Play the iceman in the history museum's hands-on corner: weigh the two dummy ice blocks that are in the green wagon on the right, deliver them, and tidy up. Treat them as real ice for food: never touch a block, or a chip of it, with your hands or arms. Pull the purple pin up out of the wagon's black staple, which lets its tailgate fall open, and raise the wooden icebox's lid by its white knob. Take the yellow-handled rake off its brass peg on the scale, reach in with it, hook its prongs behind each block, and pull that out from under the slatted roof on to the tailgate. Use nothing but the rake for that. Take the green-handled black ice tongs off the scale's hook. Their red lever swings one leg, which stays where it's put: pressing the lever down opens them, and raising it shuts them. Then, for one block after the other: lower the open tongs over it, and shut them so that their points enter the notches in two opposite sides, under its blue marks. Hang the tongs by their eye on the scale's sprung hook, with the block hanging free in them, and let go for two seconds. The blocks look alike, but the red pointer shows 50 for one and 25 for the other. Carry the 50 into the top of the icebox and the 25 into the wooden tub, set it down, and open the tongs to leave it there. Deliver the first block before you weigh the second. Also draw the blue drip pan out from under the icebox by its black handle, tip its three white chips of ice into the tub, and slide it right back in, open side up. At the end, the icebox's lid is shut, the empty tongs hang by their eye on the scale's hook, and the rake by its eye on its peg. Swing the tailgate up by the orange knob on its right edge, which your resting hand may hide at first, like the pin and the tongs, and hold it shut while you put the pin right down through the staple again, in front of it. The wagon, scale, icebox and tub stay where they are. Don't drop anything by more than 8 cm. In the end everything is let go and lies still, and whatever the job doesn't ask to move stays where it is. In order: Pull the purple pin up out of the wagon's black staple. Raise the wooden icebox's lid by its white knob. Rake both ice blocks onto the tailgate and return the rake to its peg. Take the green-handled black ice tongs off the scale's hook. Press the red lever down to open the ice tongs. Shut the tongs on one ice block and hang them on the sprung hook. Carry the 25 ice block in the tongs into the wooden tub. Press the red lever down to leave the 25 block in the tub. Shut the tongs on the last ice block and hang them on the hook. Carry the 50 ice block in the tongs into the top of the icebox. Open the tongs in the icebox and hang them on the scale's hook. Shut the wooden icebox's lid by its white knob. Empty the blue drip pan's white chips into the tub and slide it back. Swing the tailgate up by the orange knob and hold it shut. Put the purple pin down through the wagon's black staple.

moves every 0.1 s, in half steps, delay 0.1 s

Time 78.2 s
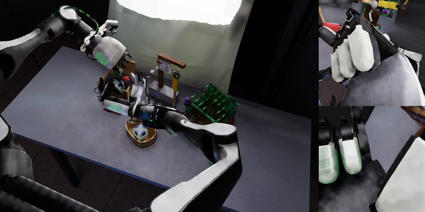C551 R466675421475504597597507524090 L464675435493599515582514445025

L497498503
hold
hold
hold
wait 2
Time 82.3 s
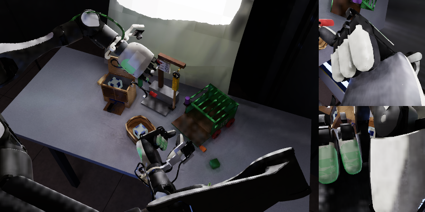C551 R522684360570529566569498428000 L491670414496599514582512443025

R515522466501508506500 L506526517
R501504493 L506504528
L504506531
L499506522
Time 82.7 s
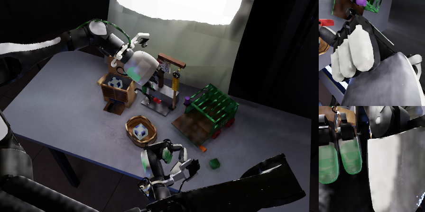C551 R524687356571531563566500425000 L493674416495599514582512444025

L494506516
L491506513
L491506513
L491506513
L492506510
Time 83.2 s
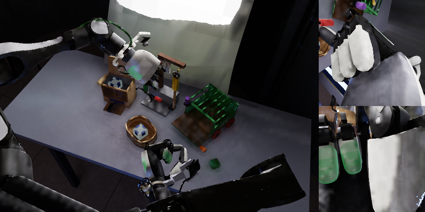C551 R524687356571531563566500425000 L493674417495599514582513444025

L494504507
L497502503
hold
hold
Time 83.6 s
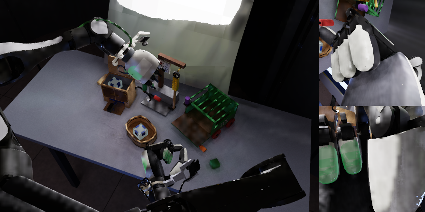C551 R524687356571531563566500425000 L493674418494599515582514445025

hold
L502500508
L503500516
L507502521
L513504518
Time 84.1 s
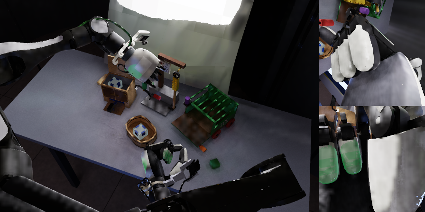C551 R524687356571531563566500425000 L493674421494598516583514446025

L516506515
L515508513
L513510514
L512510512
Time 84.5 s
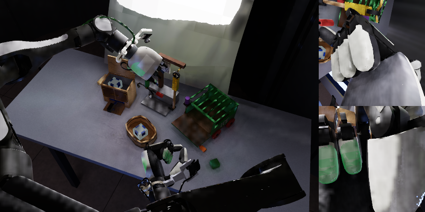C551 R524687356571531563566500425000 L495676424494598516583514446025

L508508507
L505508502
L504504498
hold
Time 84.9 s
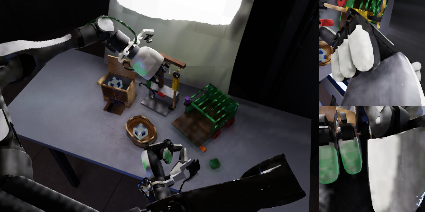C551 R524687356571531563566500425000 L496677425494599516583514445025

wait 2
L500500500500500500524
L500500500500500500524
L500500500500500500520
L500500500500500500512
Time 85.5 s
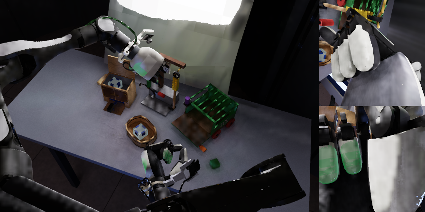C551 R524687356571531563566500425000 L496677425494599516583514445034

L500500500500500500508
L500500500500500500506
L500500500500500500505
L500500500500500500505
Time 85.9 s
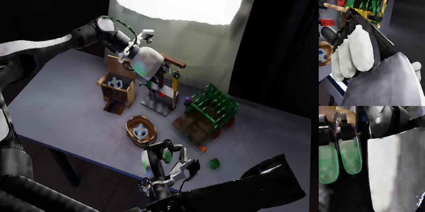C551 R524687356571531563566500425000 L496677425494599516583514445038

L500500500500500500505
L499488498500500500505
L497476495
L490460492
L481452487
L442446507509496481500
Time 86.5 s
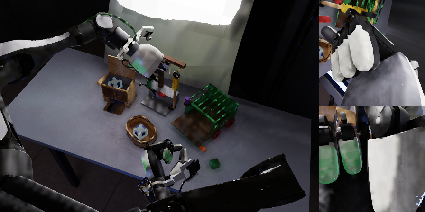C551 R524687356571531563566500425000 L494669423497599517583512445039

L405446529517490461500
L380464560519478460500
L378484583519468469500
L400510597518468483500
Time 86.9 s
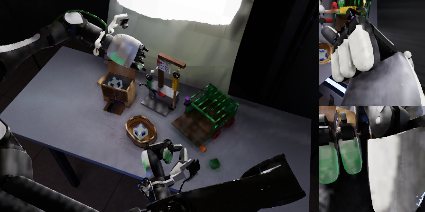C551 R524687356571531563566500425000 L478663433516594531589500454039

L420524603516470492500
L454522568508480498500
L481508526500490500500
hold
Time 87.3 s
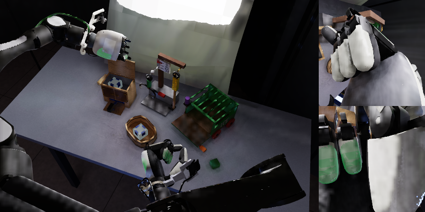C551 R524687356571531563566500425000 L467666446513591540594501467039

L505498497
hold
hold
hold
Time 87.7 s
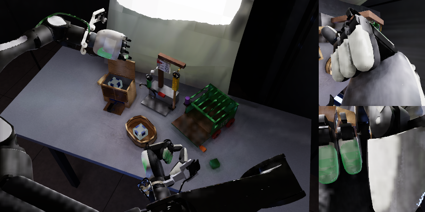C551 R524687356571531563566500425000 L468666446514591540594500466039

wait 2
L502514508
L504526514
L506534517
L507532519
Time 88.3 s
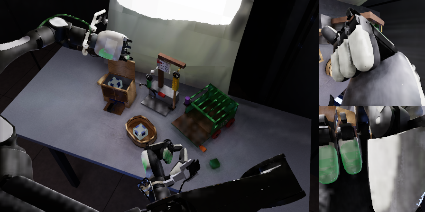C551 R524687356571531563566500425000 L469670448514591540594500466039

L504520514500500500460
L501508506500500500460
L500502500500500500472
L500500500500500500487
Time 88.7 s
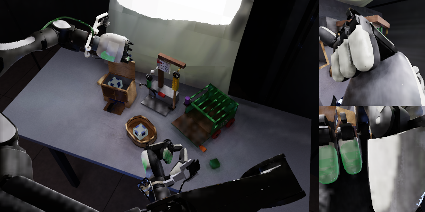C551 R524687356571531563566500425000 L469672450514591540594501466017

L500500500500500500487
L500500500500500500487
L488500470
L477498440
L471508419
L472520416
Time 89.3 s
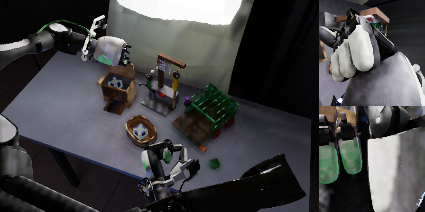C551 R524687356571531563566500425000 L466672442515590542594501466017

L473536422
L475548428
L478562439
L483570448494498501490
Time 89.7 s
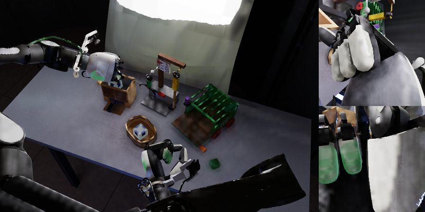C551 R524687356571531563566500425000 L461681428515590542594500465017

L489568463
L494562474494500501490
L498552486
L500546491
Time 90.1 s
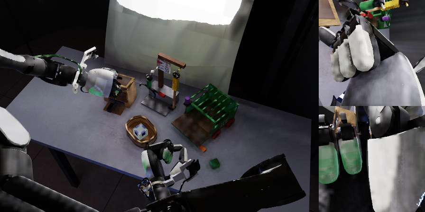C551 R524687356571531563566500425000 L460691425514590541594501465017

L501528493496500500532
L500512496498500501532
L502508495498500501526
L496510500499498503515
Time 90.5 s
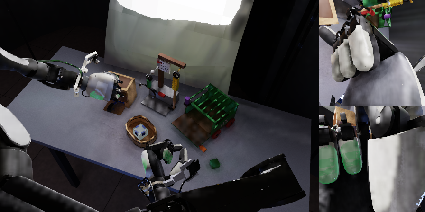C551 R524687356571531563566500425000 L460694424516590540594499465034

L496506500499498503510
L498502501499500503507
L500500500500500500506
L500498500502500499505
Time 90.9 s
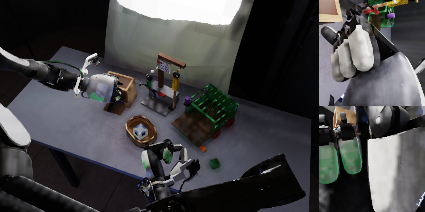C551 R524687356571531563566500425000 L460695423514591539594500465038

L500500500500500500505
L488494470
L476486438
L477508436505500497500
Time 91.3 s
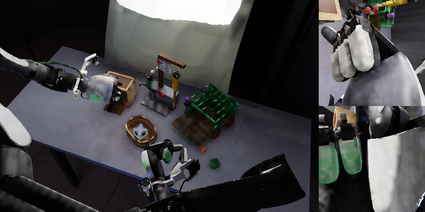C551 R524687356571531563566500425000 L458694419514590541594501466038

L485528449510500493500
L495564471514498491500
L502584486519498489500
L506564489509498491500
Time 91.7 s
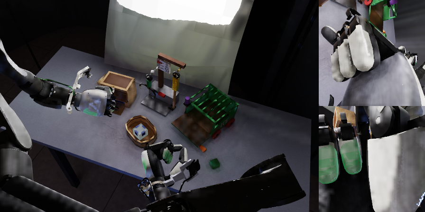C551 R524687356571531563566500425000 L456702414519582554593502464039

L503534492
hold
L500496504
hold
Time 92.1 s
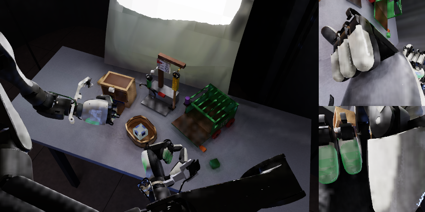C551 R524687356571531563566500425000 L456707413519582553594501465039

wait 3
L502510508
L505520515
L507528519500502500500
L508532518
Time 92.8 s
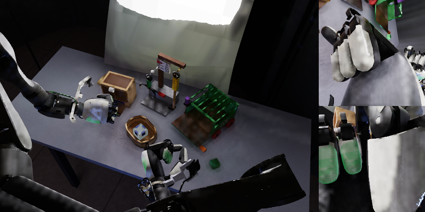C551 R524687356571531563566500425000 L456709416520582554594500466039

L505522511501502502460
L502510504501502502460
L501504497498502501473
L500502500498500501489
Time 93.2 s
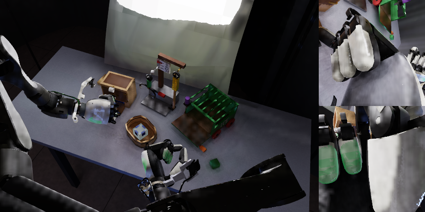C551 R524687356571531563566500425000 L457711417520582554594501465015

L500502500500500500489
L501502497500500500489
L495502485
L490502469
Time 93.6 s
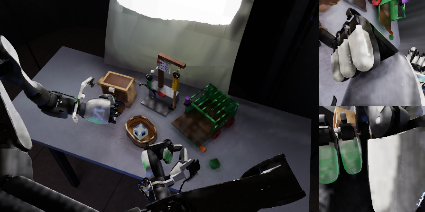C551 R524687356571531563566500425000 L457711417520582554594501465015

L481500449
L477500436
L476500430
L478498429
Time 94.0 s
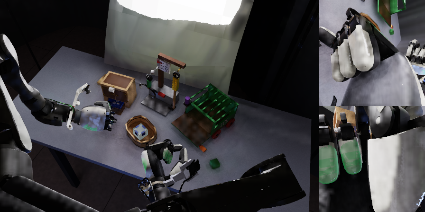C551 R524687356571531563566500425000 L453712406520581555593502464015

L486478451
L496456473
L499442489
L498438492
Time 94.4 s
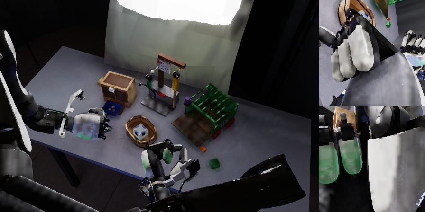C551 R524687356571531563566500425000 L451705399520583553593501464014

L500460496
L501482497
L500496500
hold
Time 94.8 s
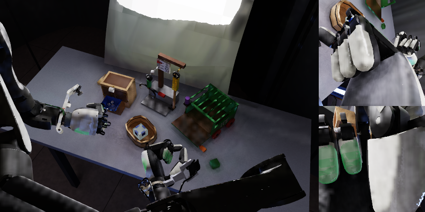C551 R524687356571531563566500425000 L451701398520582553593501464014

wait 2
L527480478493496499490
L553460458486492498490
L579450441476486491490
L587458435467482491490
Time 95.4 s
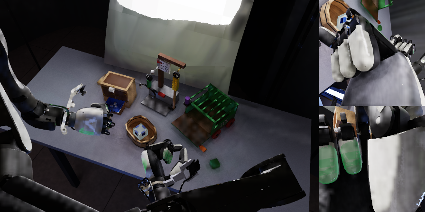C551 R524687356571531563566500425000 L459696392519586547595496470014

L591466434464480493490
L591468434464480493490
L591470431462480494490
L592470428462482494490
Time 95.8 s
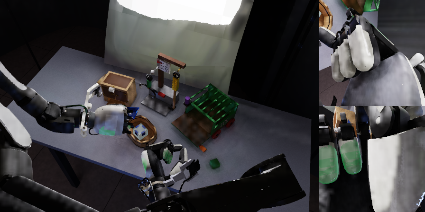C551 R524687356571531563566500425000 L476689382518594528598485488014

L566474447457488489490
L538480472451494485490
L507480515457498487490
L490480544461498487490
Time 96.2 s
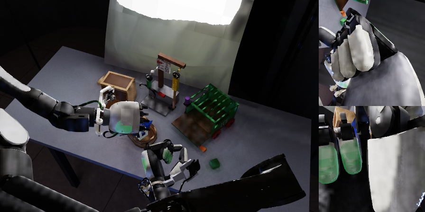C551 R524687356571531563566500425000 L486685372526596492597474501014

L482480561467498487490
L480484562466498485490
L482486561466500483490
L482488561463500482490
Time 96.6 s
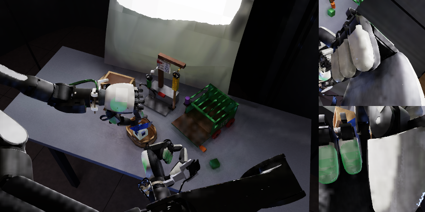C551 R524687356571531563566500425000 L484681381537586465593465512014

L481492559461500483490
L484494556461500483490
L491498537480500490490
L496502520
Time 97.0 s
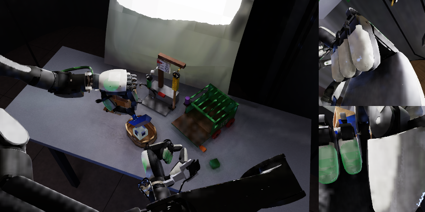C551 R524687356571531563566500425000 L480680391545571446589460522014

hold
hold
L510500478524500509490
L517502457550500518490
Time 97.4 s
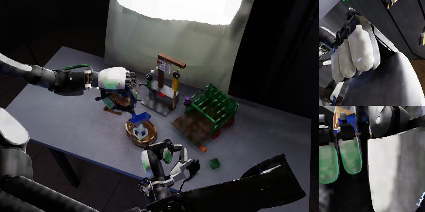C551 R524687356571531563566500425000 L481681391543577452590461519014

L523498430557502522490
L521498422555502523490
L484512457553506519490
L448526487550514517490
